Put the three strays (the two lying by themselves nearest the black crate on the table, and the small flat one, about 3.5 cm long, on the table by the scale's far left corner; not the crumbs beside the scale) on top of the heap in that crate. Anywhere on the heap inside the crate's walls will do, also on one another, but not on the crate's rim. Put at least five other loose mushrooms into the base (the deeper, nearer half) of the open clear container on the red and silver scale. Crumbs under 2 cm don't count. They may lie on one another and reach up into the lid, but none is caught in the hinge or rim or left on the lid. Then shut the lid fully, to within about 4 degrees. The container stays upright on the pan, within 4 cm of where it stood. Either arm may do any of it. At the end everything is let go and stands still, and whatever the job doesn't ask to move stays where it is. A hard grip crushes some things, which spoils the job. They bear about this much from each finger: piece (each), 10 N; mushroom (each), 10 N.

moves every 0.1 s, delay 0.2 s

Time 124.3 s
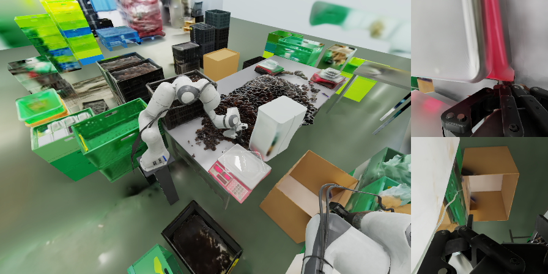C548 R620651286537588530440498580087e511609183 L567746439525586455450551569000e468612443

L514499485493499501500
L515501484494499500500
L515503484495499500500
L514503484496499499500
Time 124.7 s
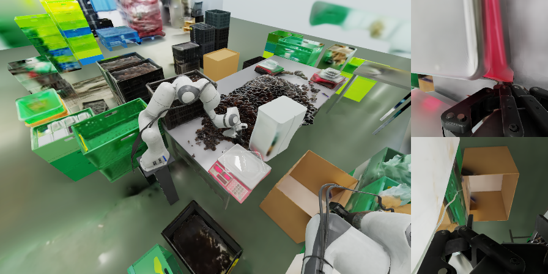C548 R620651286537588530440498580087e511609183 L566746439524584452448553567000e468612444

L513504485496499499500
L512504485496499499500
L510504484496499499500
L509504486496499499500
L508504487496499499500
L506503488496499499500
L505503490497500499500
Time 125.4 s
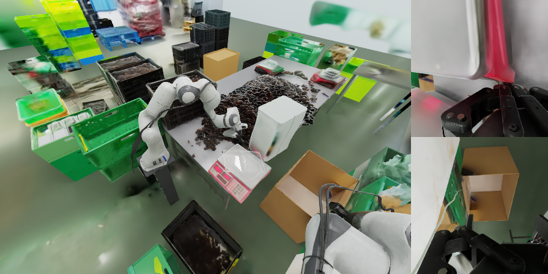C548 R620651286537588530440498580087e511609183 L567746439524584451447554566000e468613444

L505503490497500499500
L505503489497500499500
L506503488497500499500
L506503488497500499500
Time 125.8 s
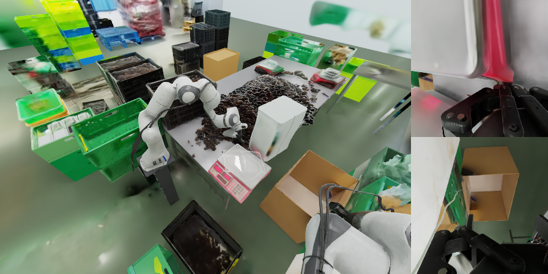C548 R620651286537588530440498580087e511609183 L567747439524584451447554565000e468613445

L506502488497500499500
L506502488497500499500
L506502488
L505502490
L505502490
L505502490
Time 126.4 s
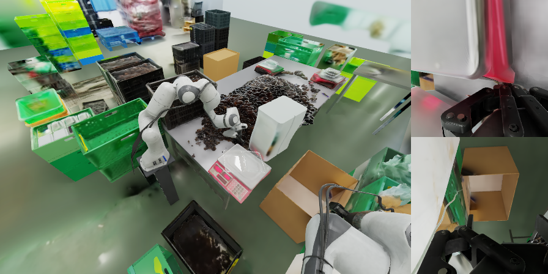C548 R620651286537588530440498580087e511609183 L567747439525583450446555564000e468613445

L505502491
L505502491
L504502491
L503497498500501499500
L501491504502501499500
L501484507504500498500
L501478509506500497500
L503473514506499497500
L503470519507499498500
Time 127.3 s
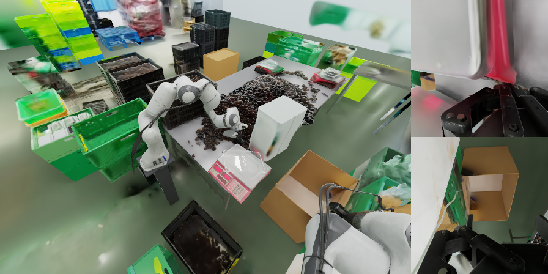C548 R620651286537588530440498580087e511609183 L567746438525583450447555564000e468613445

L505469526509499499500
L507469532510498499500
L510473531509498500500
L513477526508498500500
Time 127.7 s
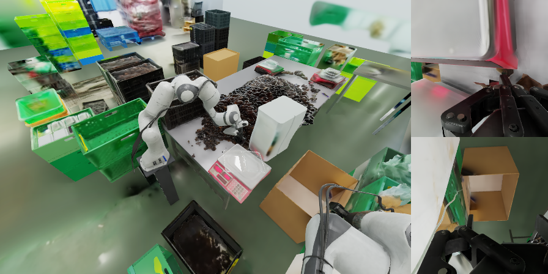C548 R620651286537588530440498580087e511609183 L569741442527584453448554566000e467611445

L514482520507498500500
L513486515505498500500
L512488513505498500500
L512489513504498500500
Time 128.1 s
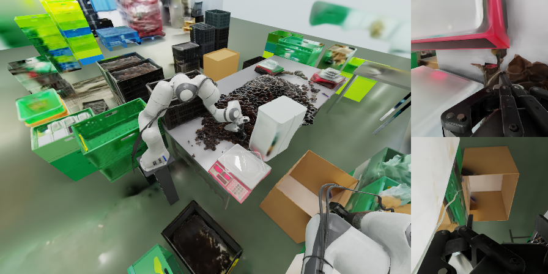C548 R620651286537588530440498580087e511609183 L571737449528586458448551569000e465609445

L512490513505499501500
L512490513505499501500
L512492511504499501500
L510493509503498501500
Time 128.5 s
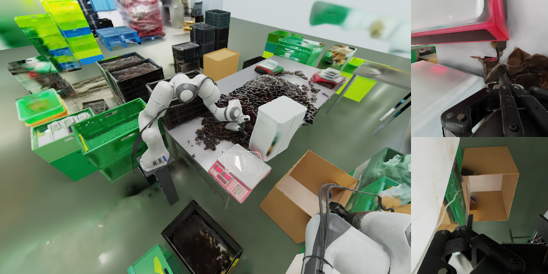C548 R620651286537588530440498580087e511609183 L573735451529587459448550569000e465609444

L509495507
L507495506
L507495506
L507495506
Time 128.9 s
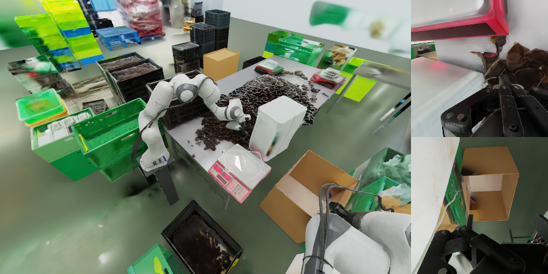C548 R620651286537588530440498580087e511609183 L574734452529587461448549570000e466609444

L507495506
L506495504
L504497502
L502499500
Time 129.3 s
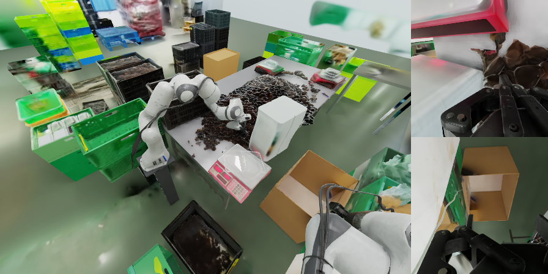C548 R620651286537588530440498580087e511609183 L575734453529588462447548570000e466610444

hold
hold
hold
hold
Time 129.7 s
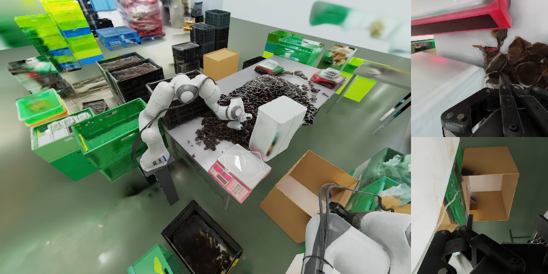C548 R620651286537588530440498580087e511609183 L576733454529588463447547570000e466610443

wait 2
L496501492499502499500
L491503484497503498500
L486508471495505496500
L482511461492507494500
L483510468493505495500
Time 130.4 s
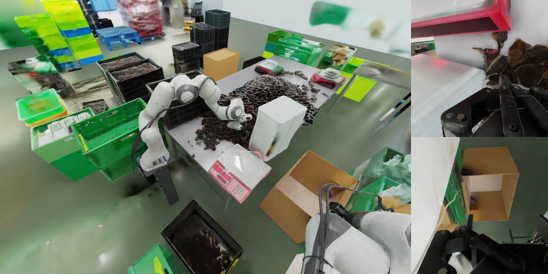C548 R620651286537588530440498580087e511609183 L576734453528588462447547570000e466610443

L489513472495504495500
L495514477497503495500
L500516478497502495500
L501517481498501495500
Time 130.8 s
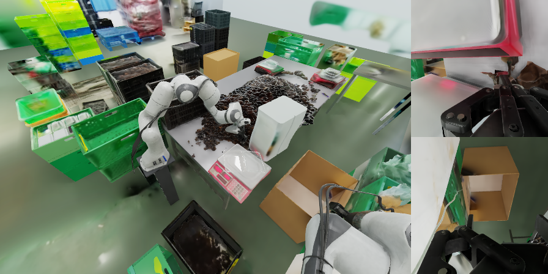C548 R620651286537588530440498580087e511609183 L572738442528584454453554570000e467610444

L502515485499500495500
L502513491500500496500
L502511494500499496500
L502510497501499496500
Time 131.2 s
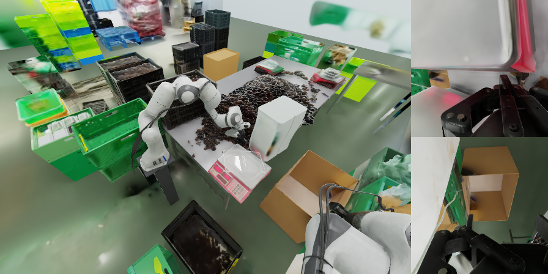C548 R620651286537588530440498580087e511609183 L572742436527582450455557569000e468612444

L503508498501499496500
L502508499501499496500
L502508499501498496500
L502507500501498496500
